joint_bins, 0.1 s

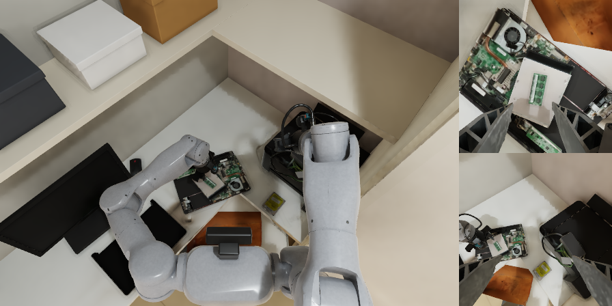R joints -67 96 82 -112 158 53 31, 354 -189 548, 57 10 -82, 16 -99 -1, 82. L joints 24 -53 -19 -91 14 20 -85, 444 92 139, 7 -16 -98, -86 49 -14, 45. Camera -105 8 1260, 51 -1 -86, 0 -100 1

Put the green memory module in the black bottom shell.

128 128 128 128 128 128 128 254 124 120 135 136 131 120 123 135
